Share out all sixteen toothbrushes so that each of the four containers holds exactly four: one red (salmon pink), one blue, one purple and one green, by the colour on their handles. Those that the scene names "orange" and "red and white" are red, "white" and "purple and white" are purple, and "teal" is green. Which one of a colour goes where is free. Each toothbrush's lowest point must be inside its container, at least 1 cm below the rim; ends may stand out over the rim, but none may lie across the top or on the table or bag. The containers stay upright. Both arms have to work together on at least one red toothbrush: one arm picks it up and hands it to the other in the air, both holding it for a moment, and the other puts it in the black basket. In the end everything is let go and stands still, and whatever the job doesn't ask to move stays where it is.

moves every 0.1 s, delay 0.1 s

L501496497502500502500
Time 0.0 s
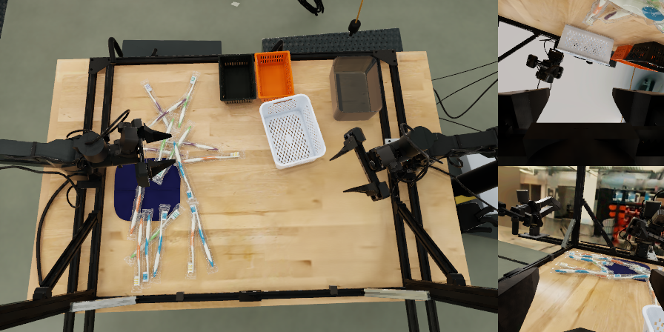C575 R555710302408492462463490592080 L452722325596520519476530592080

L502492493503501503500
L503501491515503515500
L504514491526504527500
L503518491534509536460
L502519491535512539460
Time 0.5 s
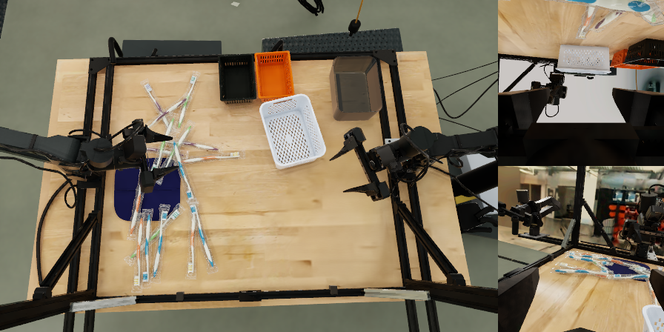C575 R555710302408492462463490592080 L453723321589540522476500597074

L501518492533517541472
L501517493531520541491
L500516494527523542500
L500516493524525543500
L499516493520527543500
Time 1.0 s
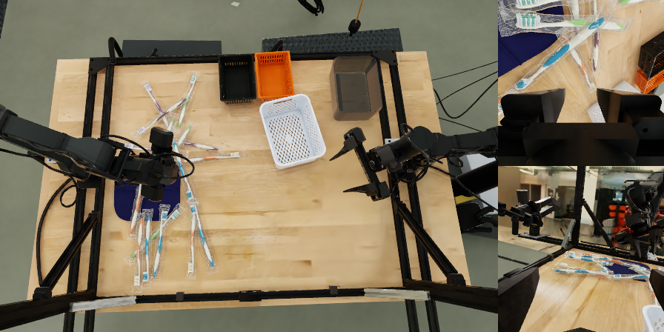C575 R555710302408492462463490592080 L454732318549582530529452583040

L499516493517528544500
L499517493512529544500
L499518494509530544500
L499521496504523535500
L499524497502516525500
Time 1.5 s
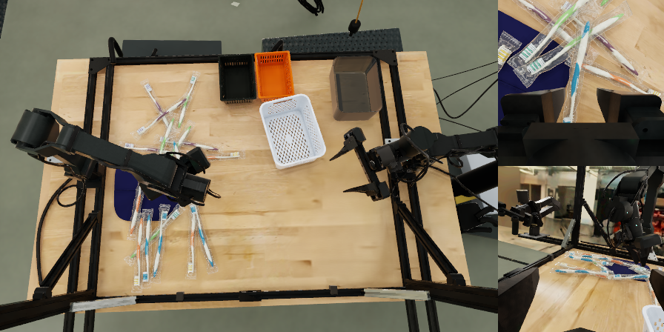C575 R555710302408492462463490592080 L454741314496593537589486544040

L500515499501507512500
L500505499500503504500
hold
hold
hold
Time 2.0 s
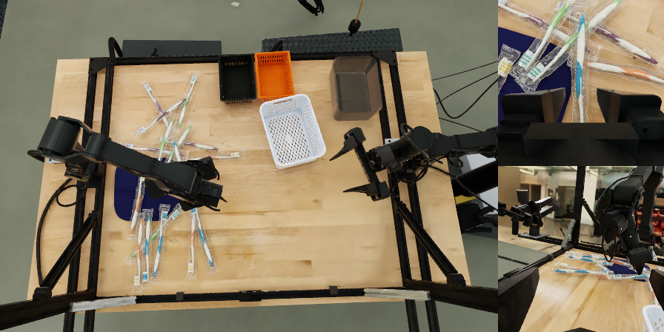C575 R555710302408492462463490592080 L455747314486591538594500535040

L498509503
L495518507
L496518507
L497515506
L498510504
L499506503
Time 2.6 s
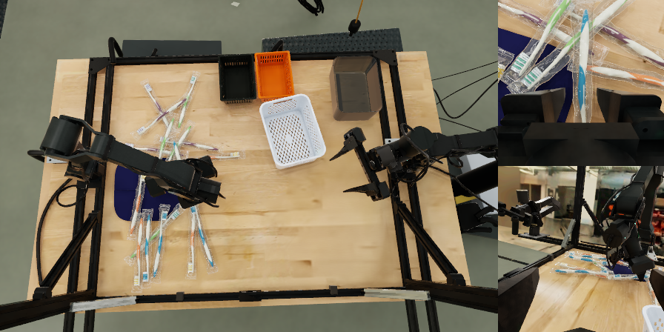C575 R555710302408492462463490592080 L453753316485591538594500535040

L500503501500500501461
L501502501500500501461
L500501500500500500474
L500501500500500500484
L500489500500500500484
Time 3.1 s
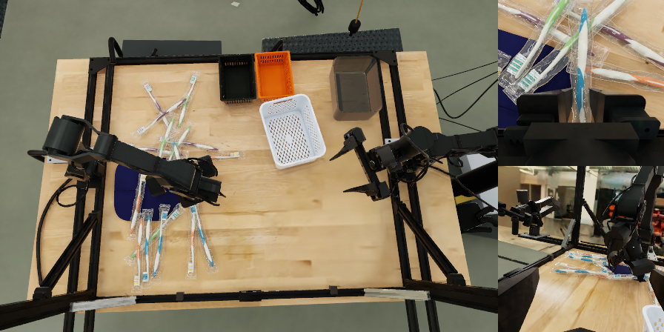C575 R555710302408492462463490592080 L453755317485591538594501535018

L499478500500500500484
L499467500
L499462501
L500475501
L500491500
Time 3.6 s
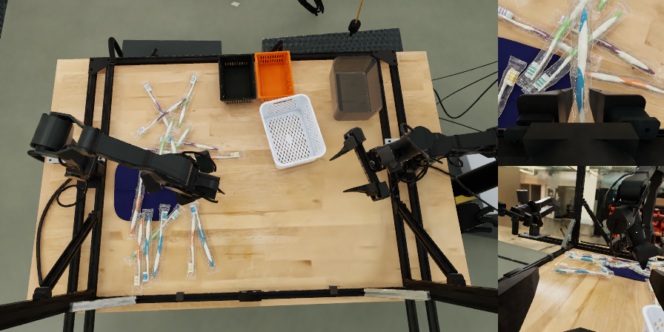C575 R555710302408492462463490592080 L453742317485591538594501535018

hold
hold
hold
hold
L509495510499501499490
L518490521497501499490
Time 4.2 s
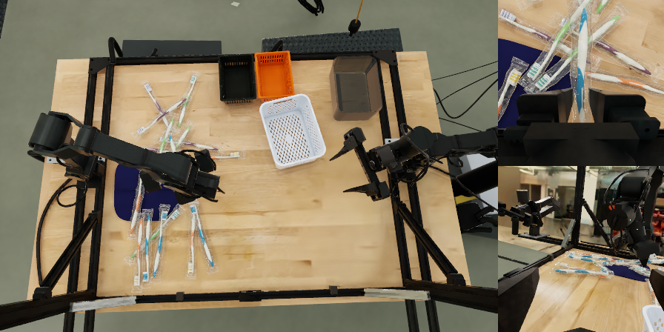C575 R555710302408492462463490592080 L454741317485591538594500535018

L530487535493503497490
L537486543490505495490
L540486547487506493490
L542486547486506492490
L541487547485507492490
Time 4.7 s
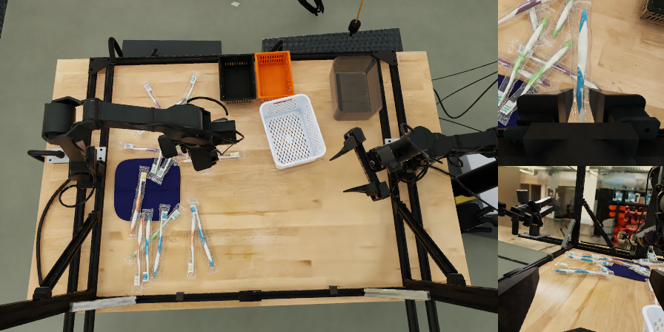C575 R555710302408492462463490592080 L469735337494597523596499530018

L542487547484508491490
L540492548485507490490
L538497550485507490490
L530512549487506492490
L524522547488506492490
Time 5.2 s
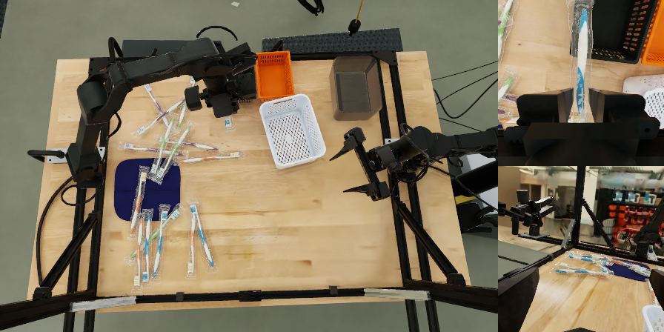C575 R555710302408492462463490592080 L487732362512599497597489521018

L512529535492504495490
L506528525495503496490
L502521513497502498490
L501514509
L500507504500500500514
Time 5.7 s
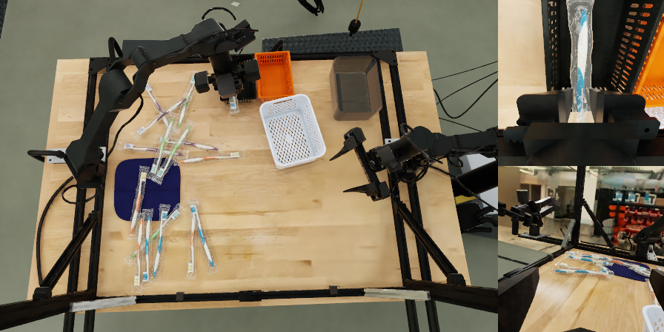C575 R555710302408492462463490592080 L491745376519597485597484517017

L500503501501500500510
L500501500500500500508
hold
hold
hold
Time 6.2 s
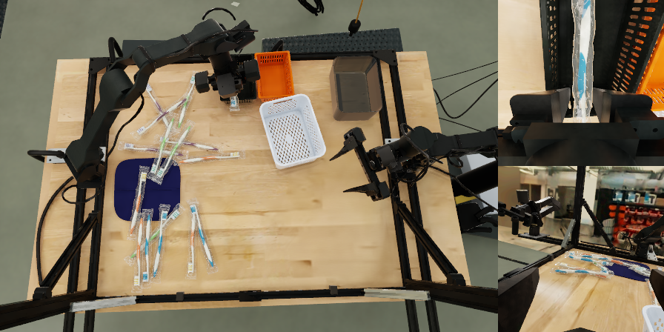C575 R555710302408492462463490592080 L491746377519597485597484517027

hold
L493491497
L487481494500500500500
L471484475502502502512
L459491459503503503512
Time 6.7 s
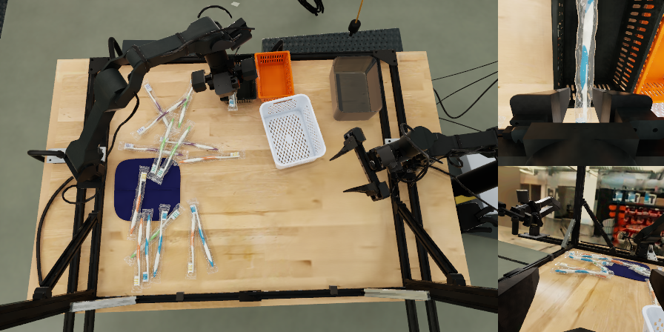C575 R555710302408492462463490592080 L487741374519597485597484517029

L454499449503504503508
L453503448504504503500
L452504446504505503500
L452505447504505504500
L453505447504506504500
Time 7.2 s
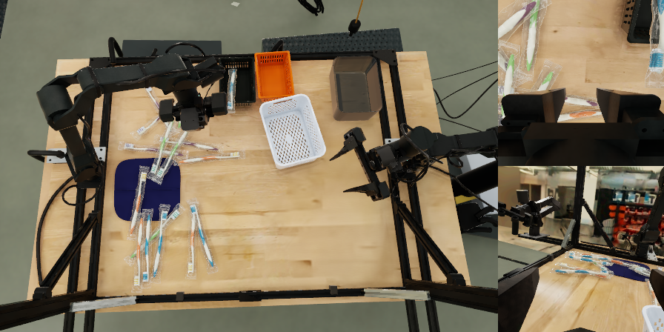C575 R555710302408492462463490592080 L465740348512599490599489508039

L452505447504506504500
L451505447504505505500
L452505448504505505500
L452505448504505504500
L452504447503505504500
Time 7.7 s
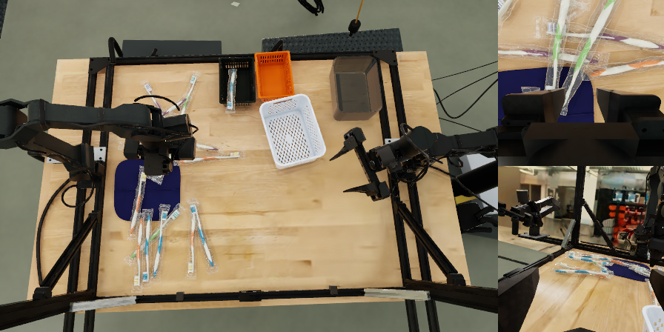C575 R555710302408492462463490592080 L440742317503600497600497496039

L453506448503504504500
L454507449502503503500
L467511463502502502500
L479514478
L491509491
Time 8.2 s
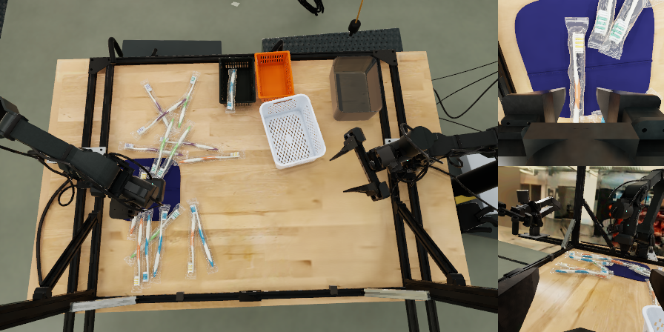C575 R555710302408492462463490592080 L424745296499600501600501492039

L497503498
hold
hold
hold
hold
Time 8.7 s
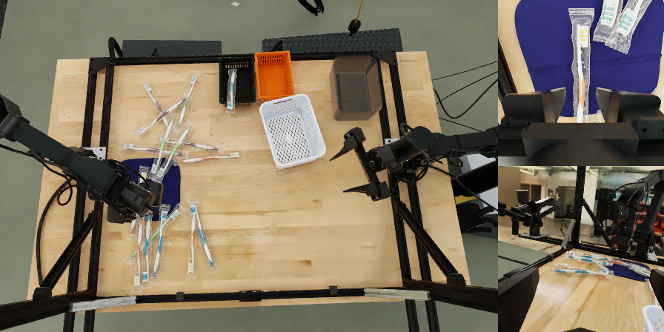C575 R555710302408492462463490592080 L422747295499600501600501491039

L501510499
L501519500
L500521500
L500516500
L500510500
L500507501
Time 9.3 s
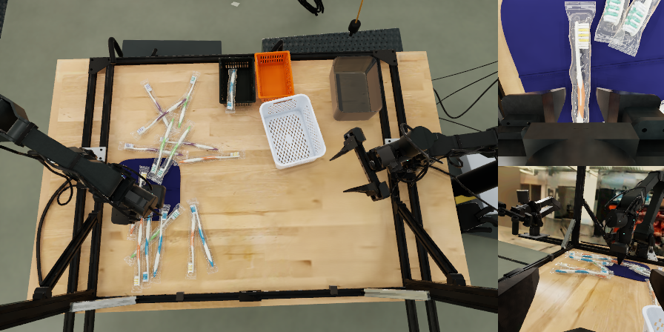C575 R555710302408492462463490592080 L422754295499600501600501491039

L500504501500500500462
L500502500500500500462
L499501500500500500474
L500501500500500500484
L500490501500500501484
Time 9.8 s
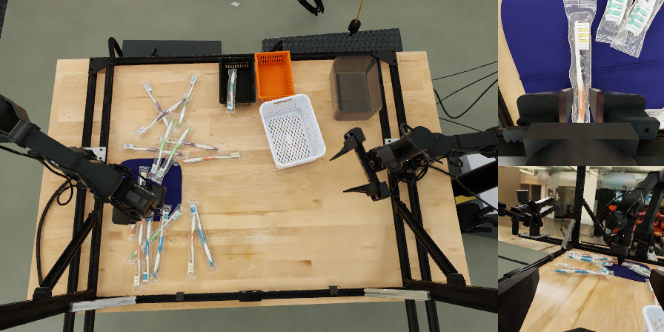C575 R555710302408492462463490592080 L422755295499600501600501491017

L499479501500500501484
L501466500
L499461500
L500475500
L500492500
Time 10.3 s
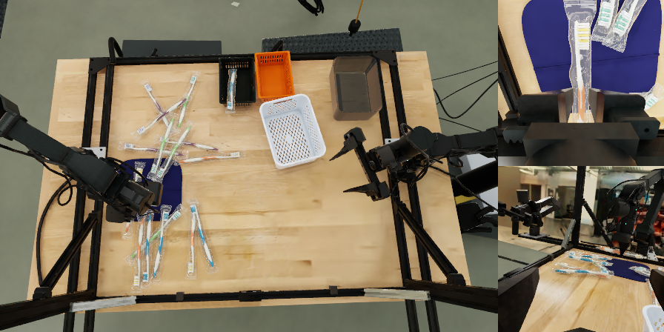C575 R555710302408492462463490592080 L422743295499600501600501491017

hold
hold
hold
R496492502501500500500 L511492506502497496490
R492483503502500500500 L524483512504493492490
R480480508508501502500 L540475521508484480490
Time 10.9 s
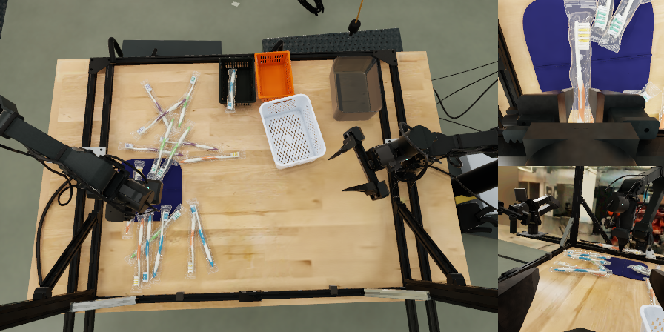C575 R554708303408492462463489592080 L425740296502600502600498494017

R470485513513502502500 L550471527512475470490
R458488519520503503460 L552471529511471462490
R449490522525503503460 L550471527508471458490
R443493526530503502471 L547473526505474456490
R442494526533503502491 L546473525502476454490
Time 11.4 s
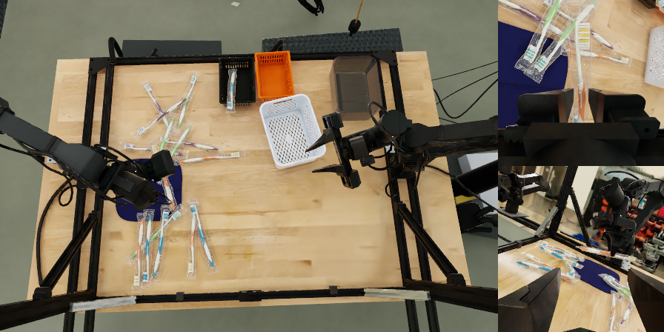C575 R534703310406501465468460586044 L448726310549582530578443527017

R442493526534503503500 L543474524499480455490
R441494526534502502500 L540474523497484456490
R441494526530501501500 L536476520497489461490
R441493525527501501500 L532478518497492466490
R452496518518501501500 L532478518497495469490
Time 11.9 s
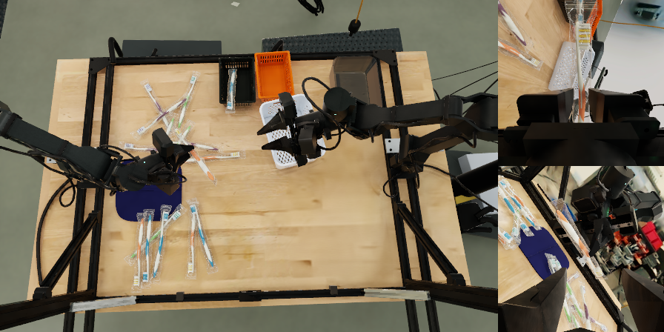C575 R501699324405515473473417549039 L469713323582527551505409541017

R463498512510500500500 L533478519497497470490
R481499506503500500500 L531479517498498478490
R494500502 L527482515498499486490
L516492508499500495490
L505497503
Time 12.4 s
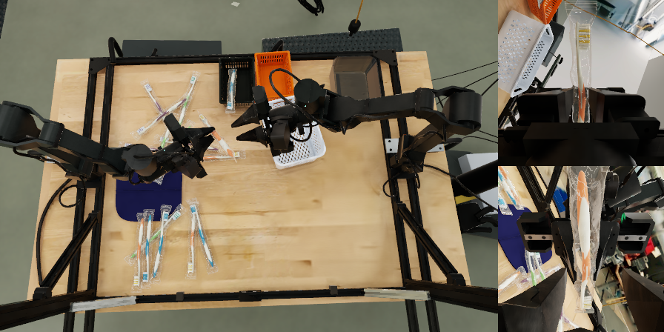C575 R492699326405516475474413541039 L482704331585500553473414543017

hold
hold
hold
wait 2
R494502499
R488503497500499501500
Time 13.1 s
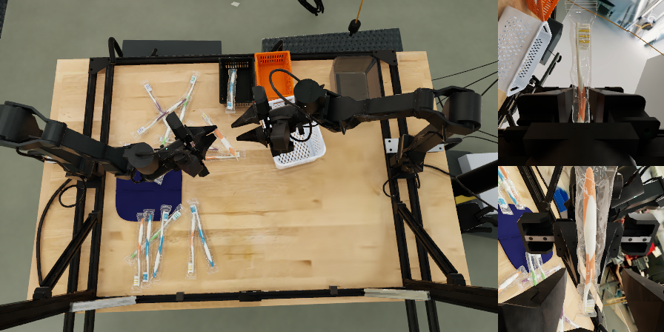C575 R492700326405517475474413541039 L482704331585501553474414543017

R485503495
R484503495
R485503496
R486501497
R490500498
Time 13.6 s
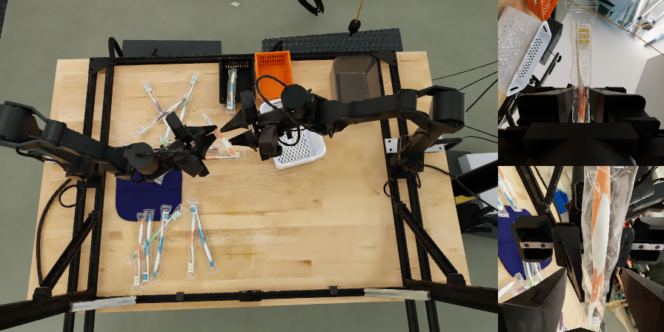C575 R485702324405516474474413541039 L482704331585501553474414543017

R494499498
R497500499500499500461
R498499499500499500461
R499498500500500501474
R500499499500500500483
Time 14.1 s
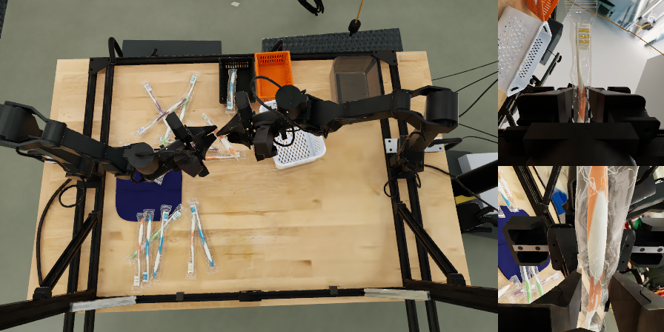C575 R482702324405516474474412541017 L482704331585501553474414543017

R499500499500500500483
R500500500500500500483
hold
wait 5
L500500500500500500523
L500500500500500500523
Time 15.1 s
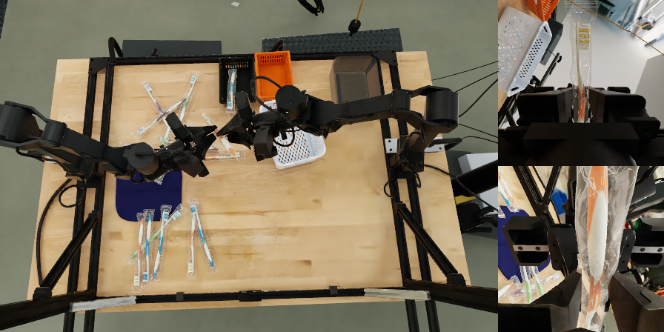C575 R482702324405516474474412541017 L482704331585501553474414543020

L500500500500500500519
hold
hold
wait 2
R508502509501500498490 L490503491500500504500
R517507519501500494490 L479506482500500508500
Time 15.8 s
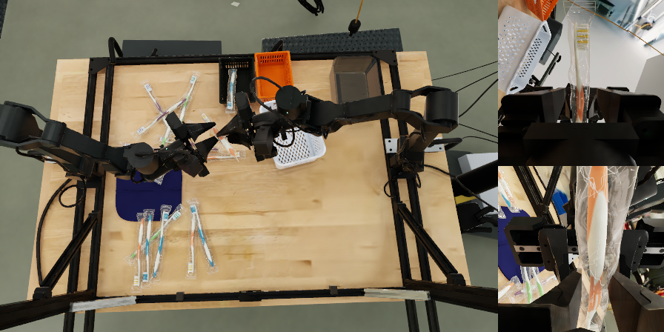C575 R483702324405516474474413541017 L482704331585501553474413543039

R520522539504499482490 L478514470499500517500
R519533554507498471490 L483520462498501523500
R517537561509497463490 L488523460498502528500
R515538560510496460490 L491523461498503529500
R515540558509495460490 L494524457497505535493
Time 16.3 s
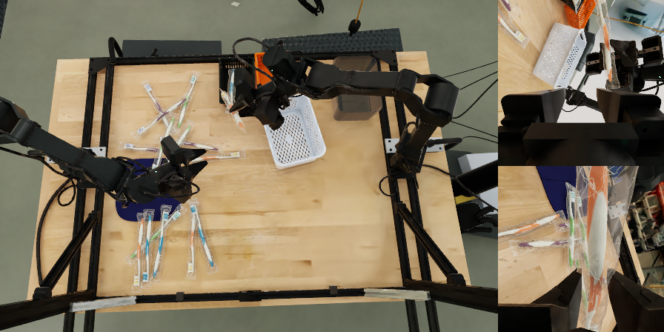C575 R491715348421557476438427530017 L475712314580532551506411546039

R515543558508495462490 L494530451497508541493
R512541545506497471490 L494532445494512545495
R508537532504498479490 L493534443493515547500
R503529516502499489490 L494533442490516545500
R501519506501499496490 L493533442489517542500
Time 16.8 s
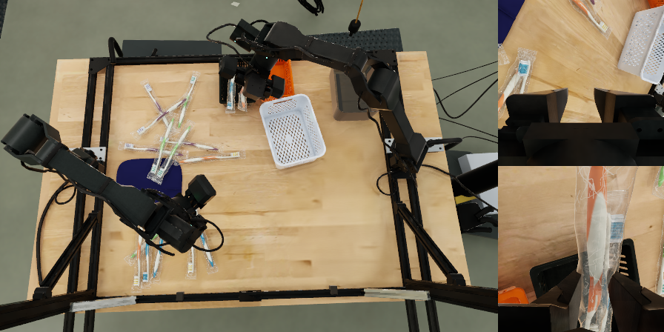C575 R496735370461590481408465518018 L474728288543584532570446548032

R500510501500500500514 L494533443488517536500
R500506500500500500509 L494534444488516532500
R500502500500500500507 L496530460492510520500
L497526475495505510500
L500514490498501503500
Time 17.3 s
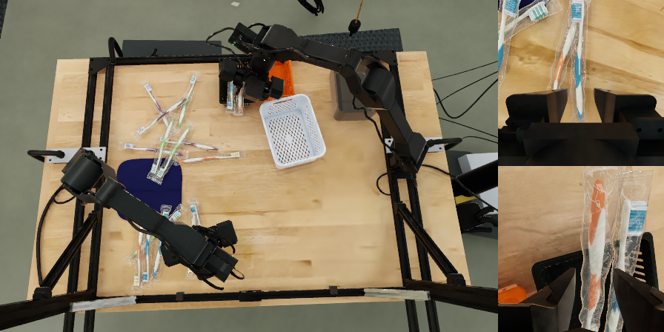C575 R496739371463591482408466517026 L472745264499600509594498533032

L500504497
hold
hold
hold
hold
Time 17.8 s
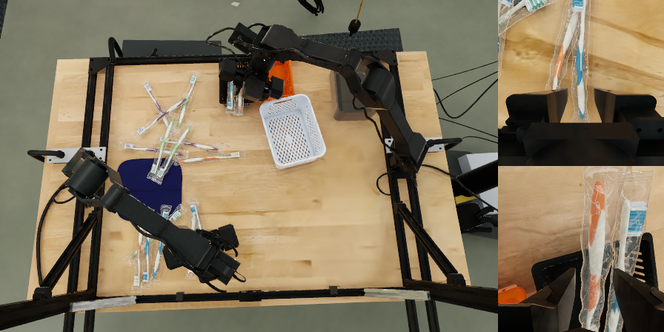C575 R496739371463591481408466517026 L472748262497600508594500533032

R506489496499500502500 L499509499
R512475495499501505500 L500519499
R519465478497501515512 L500521500
R523460464495502523512 L500517501
R525462453492502529508 L500510500
R524463450491502532500 L500507501
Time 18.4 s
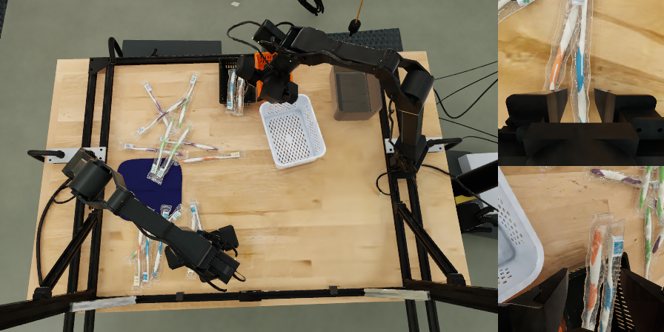C575 R504725361442579477418447522037 L472755262497600508594500533032

R526470447490502533500 L500504500500501500468
R527473445490502534500 L500502500500500500468
R528481444490501533500 L500501500500500500481
R528486444491501532500 L500501501500500500482
R527492445491501527500 L500490501500500500482
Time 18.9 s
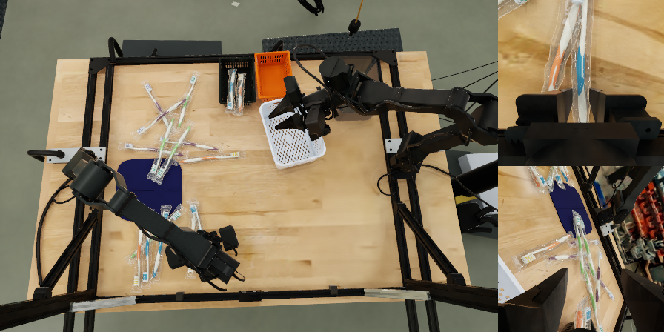C575 R517710335409529470460416538038 L472756262497600508594500533019

R527495445492501524500 L501479501500500500482
R517497458495501515500 L501466499
R507498472498501507500 L499460500
R500500487 L499475500
R500500496 L500492500
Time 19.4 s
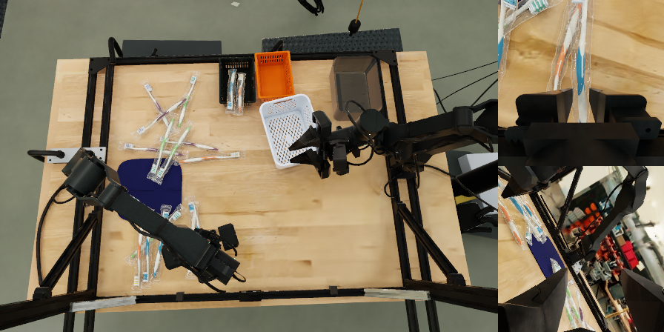C575 R526708314405500470486413547038 L472742262497600508594500533019

hold
hold
hold
L510491509501499496490
L520482516502497491490
L536473528504493477490
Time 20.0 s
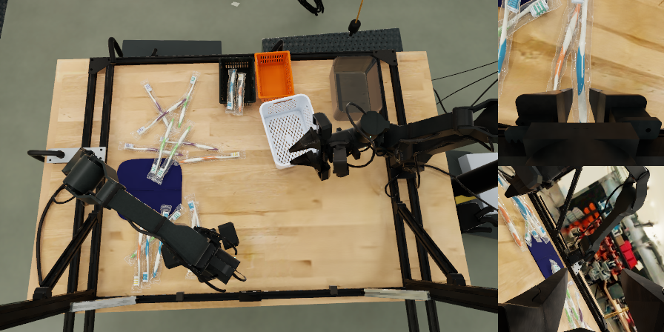C575 R526708314405500470486413547038 L474740264500600508594497534019

L546469534505490465490
L550468538504488455490
L549467539503487451490
L546468536501488452490
L543468534499491453490
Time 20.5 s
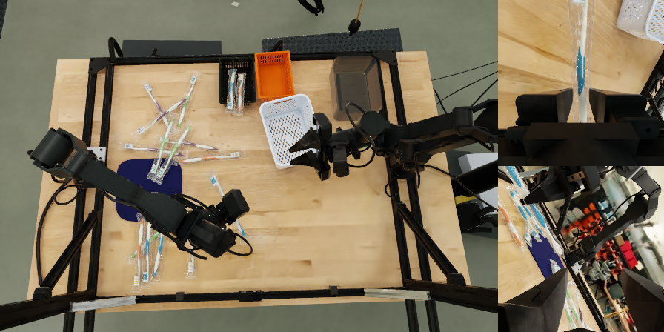C575 R526708314405500470486413547038 L498723284565572524558432545019

L539470532498493457490
L536472530498495460490
L537470531498497462490
L539468534497498462490
L534473529498499474490
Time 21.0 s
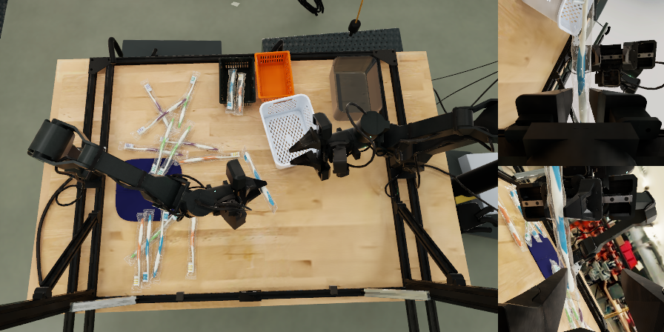C575 R526708314405499470486413547038 L515710299594519529503412548019

L527479522499500485490
L515489511500500494490
L505497503
hold
hold
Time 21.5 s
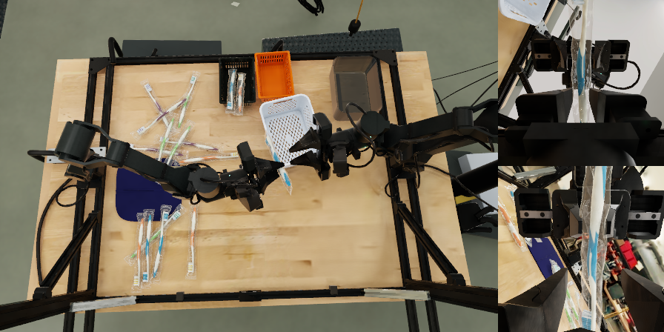C575 R526708314405500470486413547038 L523703306596500529485414549019

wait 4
R488500499
R476500497
R476498497
R482499497
R490500498
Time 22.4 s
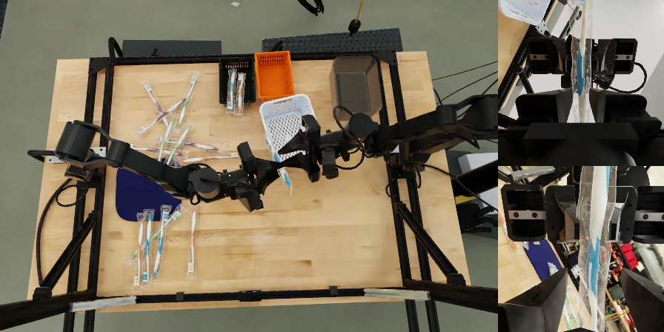C575 R519708312405500470485413547038 L523703306596500529485414549019

R494499498
R497500499500500500462
R498499500500500500462
R499500500500500500475
R499499500500500501481
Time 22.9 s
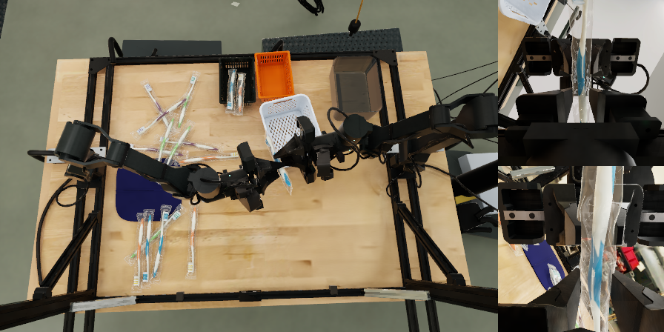C575 R517708311405500470485413547019 L523703306596500529485414549019

R500500499500500500481
R500499501500501500482
hold
hold
hold
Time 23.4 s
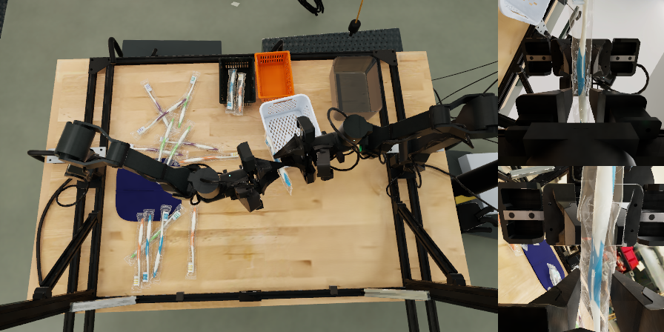C575 R517708311405500470485413547019 L523703306596500530485414549019

hold
L500501500500500500521
L500500500500500500521
L500499500500500500518
hold
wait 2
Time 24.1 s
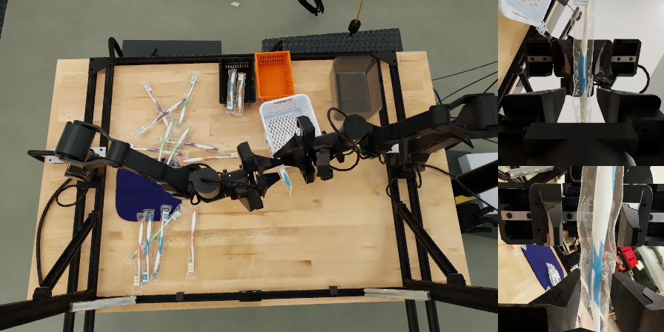C575 R516708312404500470486413547019 L523704306595500530485414549039

hold
R513500509498500497490 L484503495501500505500
R527501516496500495490 L469507490502500509500
R540503531490502487490 L456518479505502523500
R546502541485504481490 L449529474508503534500
R548505545482506476490 L448535471509506542500
R546502545481508476490 L451537471509509544500
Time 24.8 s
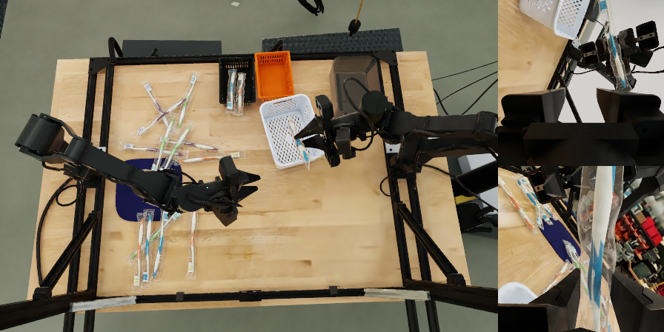C575 R532708326405515474471426560019 L506711297590533527519412542039

R545501545480511476490 L451535469507513546500
R544500544480513476490 L448538467506517549500
R545502545480516476490 L446539467503520549500
R546504546480518475490 L446538467501521547500
R543515543482519477490 L447539467498521542500
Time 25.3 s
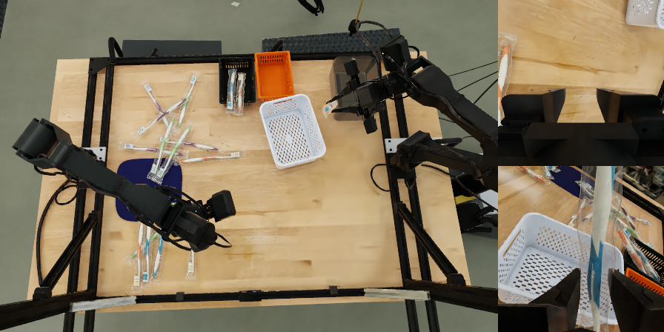C575 R555710350414548484464465586019 L481730280543589513587455523039

R538524539485519480490 L449538467496520537500
R528541529487519482490 L463534476496513524500
R520552521489519483490 L476529483497507513500
R511551511492515488490 L489517492499503505500
R505543505495512492490 L496506498
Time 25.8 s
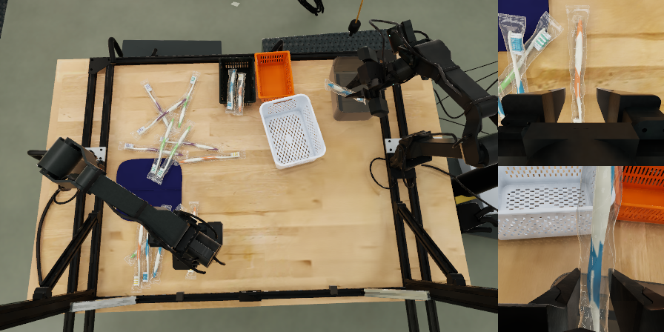C575 R570728366431572495488495599019 L463747267501600501600499502039

R501529501497506496490
R500519500498502498490
R500510501500500500514
R500505500500500500507
R500501500500500500505
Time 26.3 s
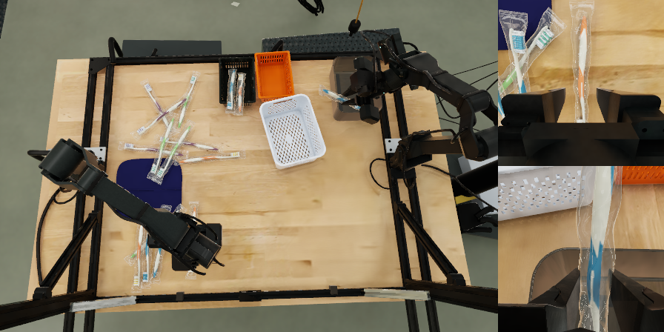C575 R570739367435576498495499600023 L462748267500600501600500501039

hold
hold
hold
hold
R506491500504502496500 L501509499500499500500
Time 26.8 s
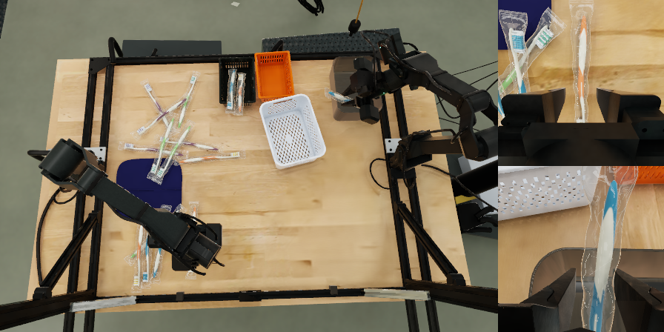C575 R570739367435576498495499600026 L462747267500600501600500501039

R513482501508505491500 L501519497500498500500
R513475503519510481500 L500520498
R510473504527515474500 L500517499
R505473505523513480500 L500511500
R502473504514508488500 L499507500
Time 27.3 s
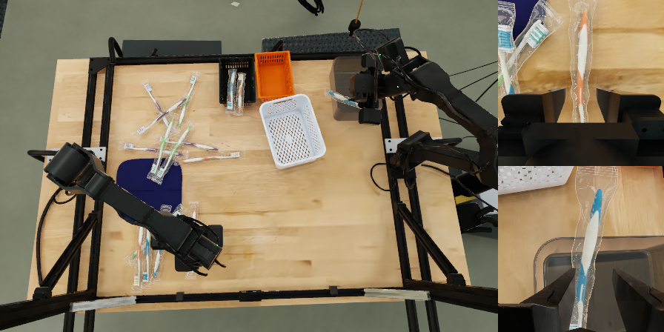C575 R575729368458586528506471596026 L463755266500600501600500503039

R500484501505502495500 L500503500500500500461
R500494500 L500502500500500500461
L500501501500500500475
L500500500500500500484
L499490500500500500484
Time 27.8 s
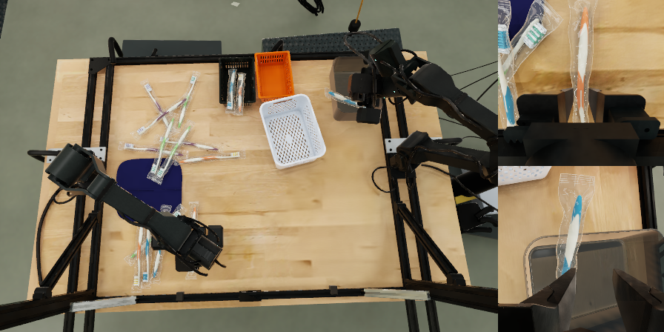C575 R575724368466586537507463593026 L463756266500600501600500503017

L500478500500500500484
L500467500
L498462501
L498475501
L500491500
